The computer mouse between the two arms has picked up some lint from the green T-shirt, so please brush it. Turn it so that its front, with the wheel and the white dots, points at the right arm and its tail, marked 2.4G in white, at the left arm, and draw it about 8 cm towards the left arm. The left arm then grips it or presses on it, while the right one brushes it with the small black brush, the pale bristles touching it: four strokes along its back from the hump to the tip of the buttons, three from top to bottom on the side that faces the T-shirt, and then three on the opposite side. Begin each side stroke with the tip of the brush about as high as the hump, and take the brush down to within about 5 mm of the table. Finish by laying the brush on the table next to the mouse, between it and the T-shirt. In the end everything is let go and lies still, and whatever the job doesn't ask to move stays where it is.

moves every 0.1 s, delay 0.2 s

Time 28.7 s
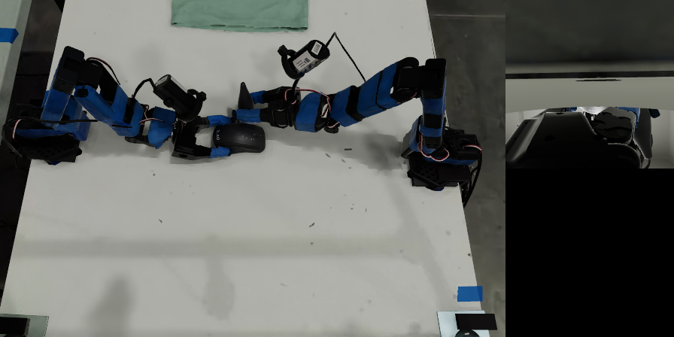C570 R502659336409533527537531588035 L498664320594532490489502401050

R498485511507501497490
R495474502511496496490
R492466492512492495490
R492476480510489498490
R494489470508487500490
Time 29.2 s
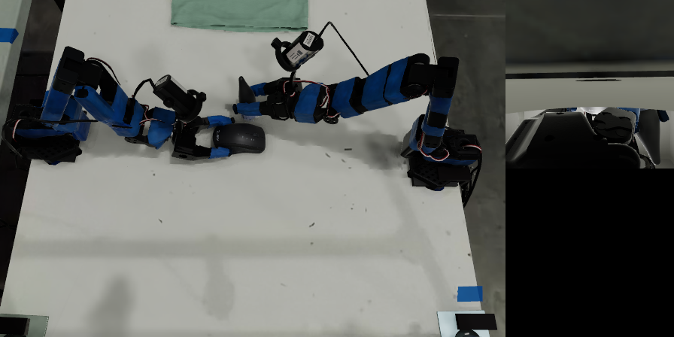C570 R502652338412539528537517591035 L498664320594532490489502401050

R500508479503492499490
R503517492
R505521503494503501490
R506520507489507502490
R506521507488507501490
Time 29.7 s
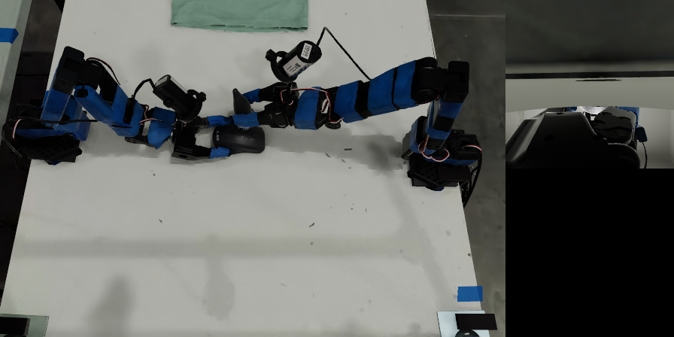C570 R500651331408533522528515595035 L498664320594532490489502401050

R506524504489505498490
R506524500493503497490
R505521498496501497490
R505516502497502496490
R503507506499502497490
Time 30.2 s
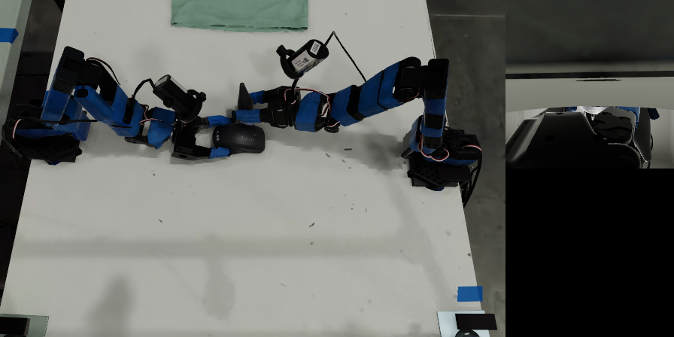C570 R502658336409532527536530588035 L498664320594532490489502401050

R500494510504502497490
R498485512507501497490
R494474502510496497490
R492467491512492495490
R493476479511489498490
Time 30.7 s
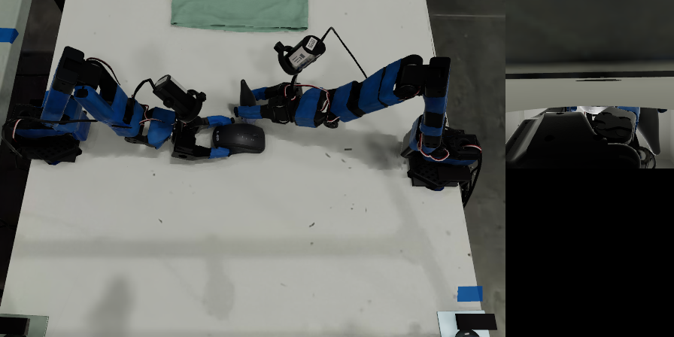C570 R502653338412538529538520590035 L498664320594532490489502401050

R494489470508487500490
R499508480503492498490
R504517493500498499490
R505521502494503501490
R506520507489507503490
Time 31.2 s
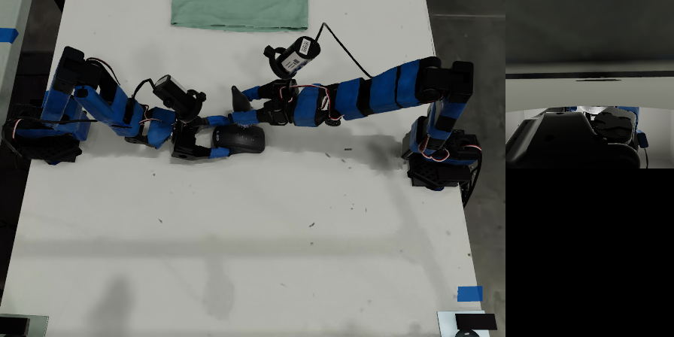C570 R500651331408534521527513595035 L498664320594532490489502401050

R506521507488507501490
R506524504489505498490
R505523500493503498490
R505521498496501497490
R504515502498501496490
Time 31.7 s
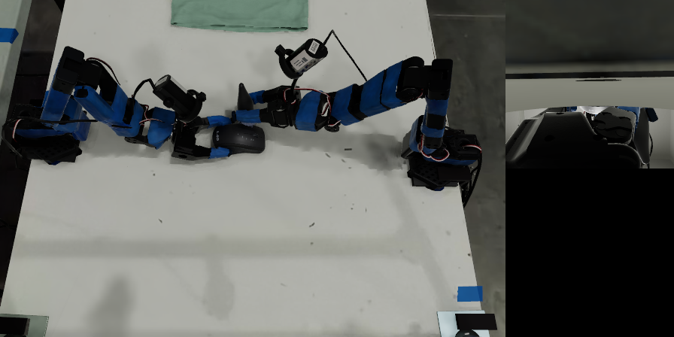C570 R502656335408530526535530589035 L498664320594532490489502401050

R503507506499502497490
R499494510503502498490
R497485512507501497490
R496475504509497495490
R495470496510494494490
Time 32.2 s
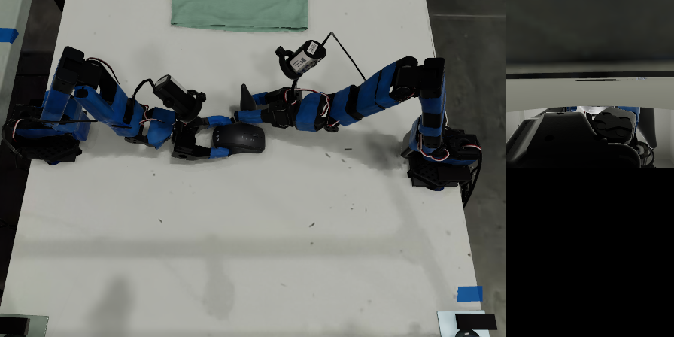C570 R502658338411536529540527588035 L498664320594532490489502401050

R496477494507495497490
R497488494503496498490
R498498495501497498490
R499499496
R499500497
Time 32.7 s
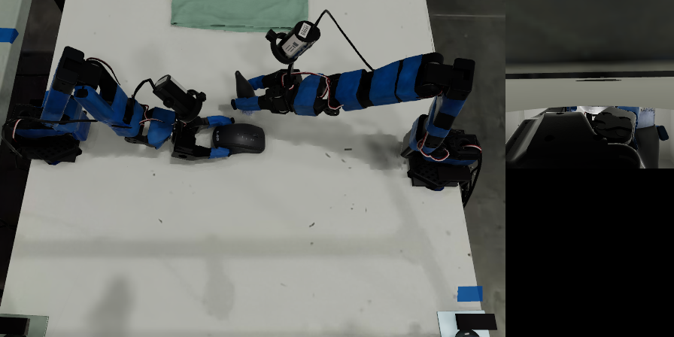C570 R501649338413541528537516592035 L498664320594532490489502401050

R499500497
R499499497
R499500497
hold
hold
hold
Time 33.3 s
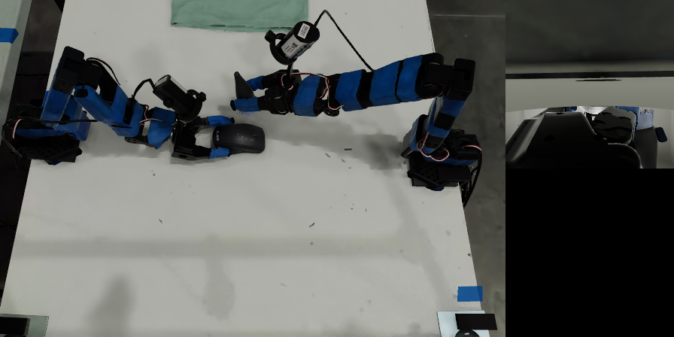C570 R501649337413540527536516592035 L498664320594532490489502401050

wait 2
R499495489505495501490
R497490477508489502490
R497492463510484501490
R498497457512481498490
R499505464510484498490
R501511475507489499490
R504519488504494498490
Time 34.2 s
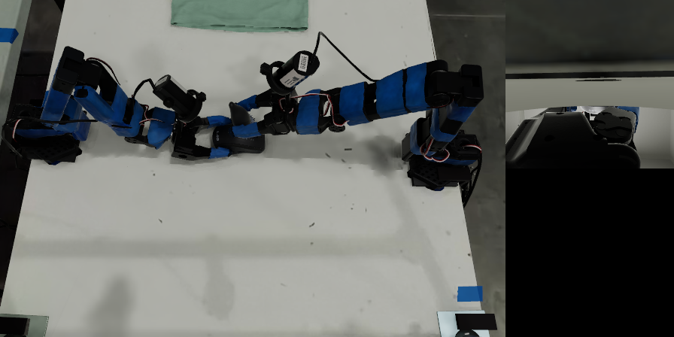C570 R499646321407536510509497600035 L498664320594532490489502401050

R506525496502498497490
R506523495507496498490
R506521491512493499490
R505522491511493498490
R506525495510495495490
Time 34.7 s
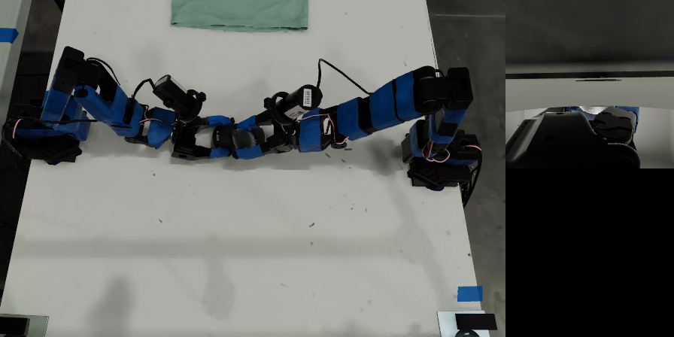C570 R500651316405530504499484599035 L498664320594532490489502401050

R507526499507497494490
R507524502503500495490
R506517498501499495490
R506511493501497495490
R501494490497498498490
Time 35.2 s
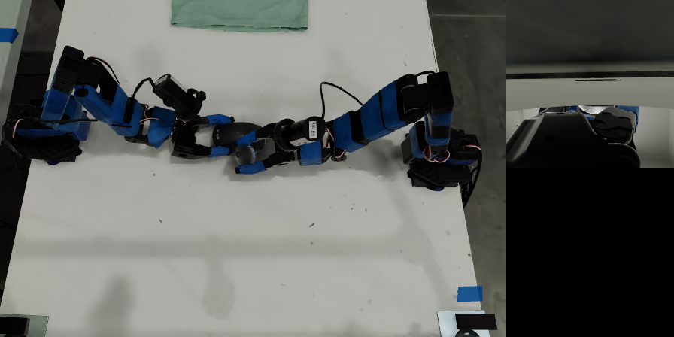C570 R501659312405532500491474596035 L498664321594532491490502401050

R500486488493499498490
R497474498489504499490
R495470509487508497490
R495478521490511499490
R495489531492513502490
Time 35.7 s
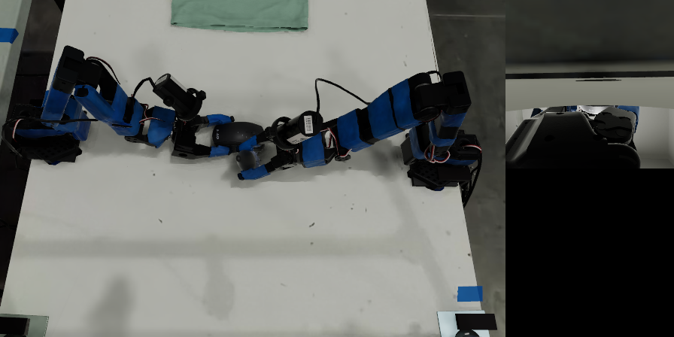C570 R500650311407537499494488599035 L498664321594532491490502401050

R501509521496508500490
R504519508501502499490
R506522497507497498490
R506520492511494499490
R505520494511494498490
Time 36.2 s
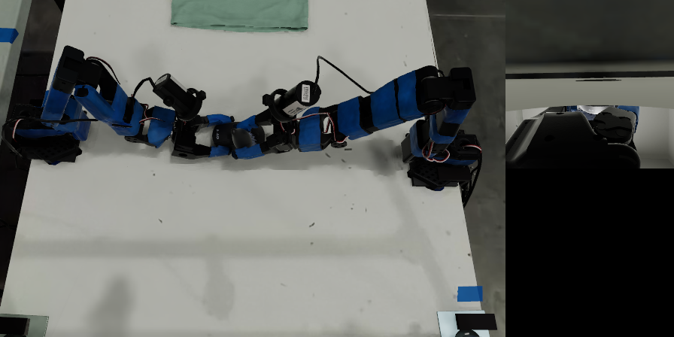C570 R500651317406533505502489599035 L498664321594532491490502401050

R505524495511495496490
R506523498507497496490
R506522501503499496490
R506516498501499495490
R504507493500498496490
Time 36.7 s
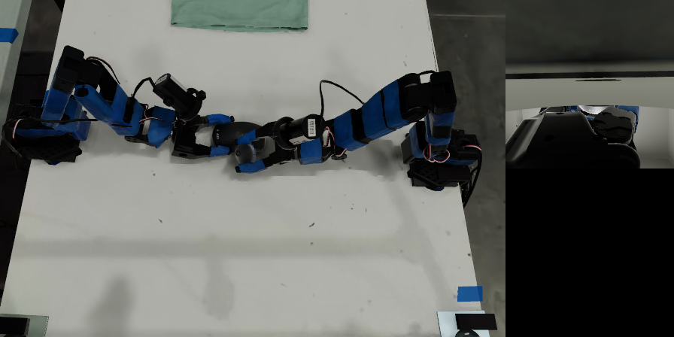C570 R501659312405532500491473596035 L498664321594532491490502401050

R501493489496498498490
R500486488493498498490
R497475499490503499490
R495469509487508498490
R495478521489511499490
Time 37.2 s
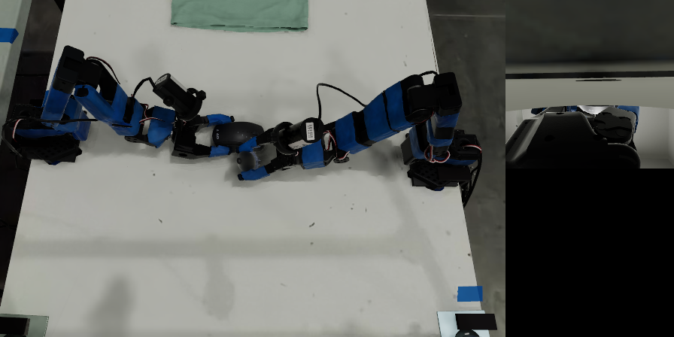C570 R501653309407537497490484598035 L498664321594532491490502401050

R495490530492513501490
R501509521496508499490
R504519508501502499490
R506523497506497498490
R506520493511494499490
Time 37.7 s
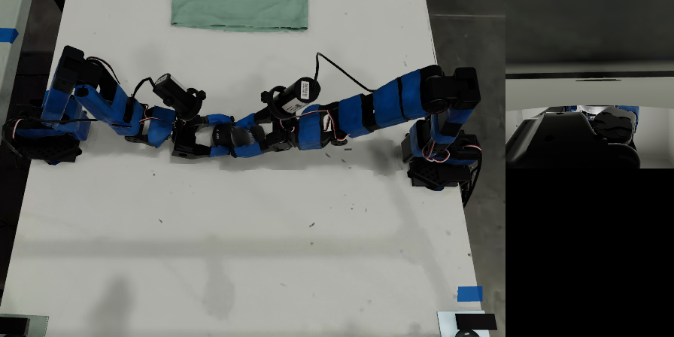C570 R500651316406534505502491600035 L498664321594532491490502401050

R505520493512494499490
R506524495511495496490
R506523499507497495490
R506521502503500496490
R506516498501499496490
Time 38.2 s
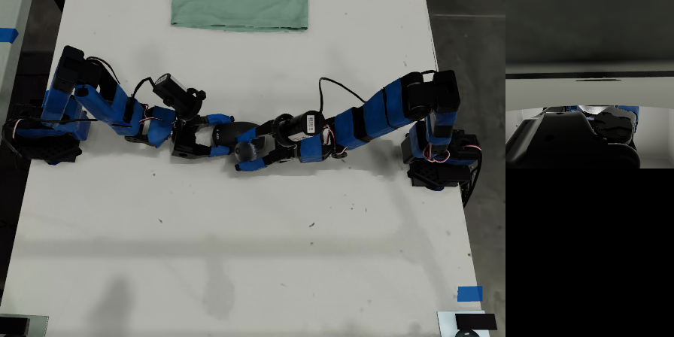C570 R500656313405531501492474596035 L498664321594532491490502401049

R504507493500497496490
R501494489496497498490
R500485487493498498490
R498476496490502497490
R497472506489506496490
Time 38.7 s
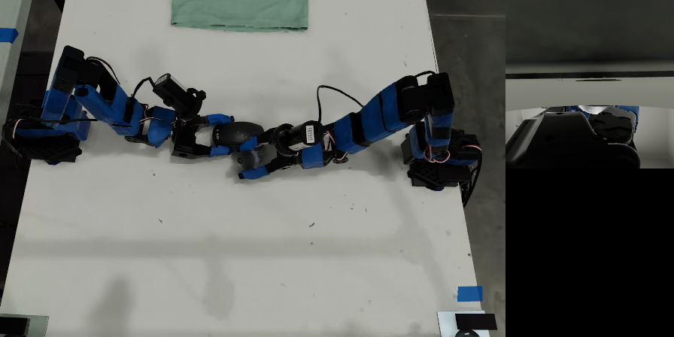C570 R501657309406535497488477597035 L498664321594532491490502401049

R497480508493506498490
R498489507496504499490
R500498505498503498490
R500498504
R500500503
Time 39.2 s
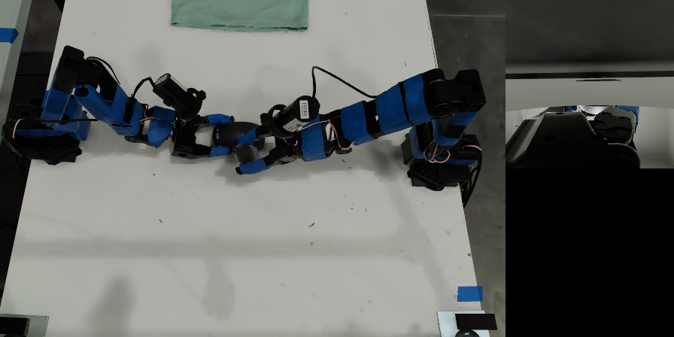C570 R500649310408540498492488599035 L498664321594532491490502401049

R500501503
R500502503
R500501503
R500501502
hold
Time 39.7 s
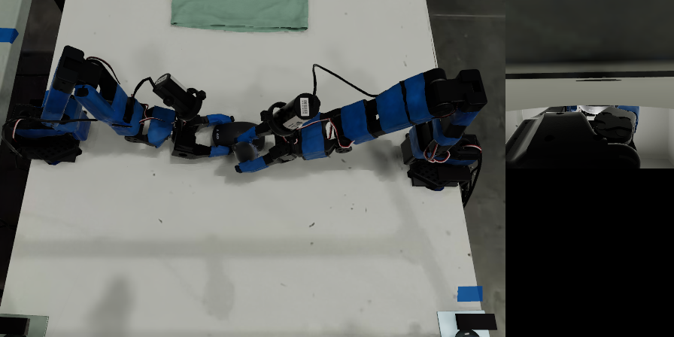C570 R500649310408539498493488599035 L498664321594532491490502401050

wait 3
R501499505494505497490 L500500500500500500514
R501498511488509494490 L500499499500500500507
R499492520478518492490 L500499498500501500521
R499489526470525489490 L499499497500501500515
R499489530467530488490 L497499497500501501516
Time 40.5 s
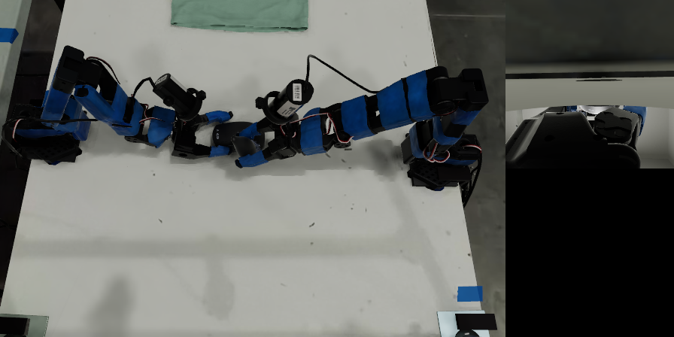C570 R501649315413550503509509599035 L498664320594532490489502401061

R499490530466533489490 L496498496500502502508
R499496530469533490490 L492495498501501504500
R500502528472532490490 L488493499501501506500
R501511529472535489490 L482492500501501508500
R500517530472538489490 L478491501501501510500
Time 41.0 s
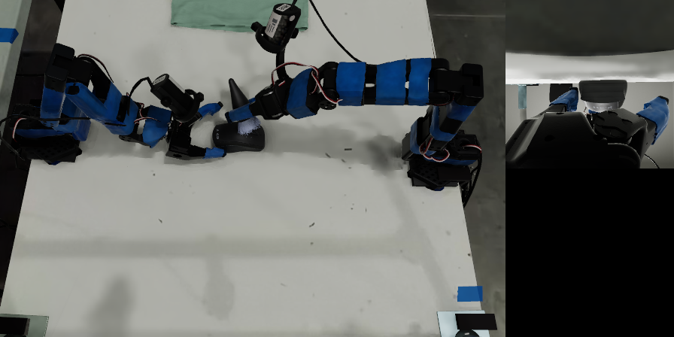C570 R501646330432572514566552554035 L494663320591539489488502401077

R501523528476536489490 L478490501501501511500
R501524524480532490490 L478490501501501510500
R500523515487522492490 L484492501501501506500
R500521509492512494490 L490494500501501504500
R500521504495507495490 L495497499
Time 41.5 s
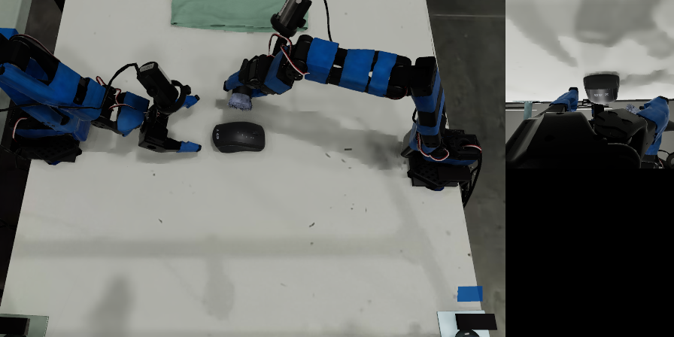C570 R502657343457589516587546482035 L483659320581557490486501401077

R500521504496506496490 L499498500
R500517502497504497490
R501513501498502497490
R500506500
R500503500
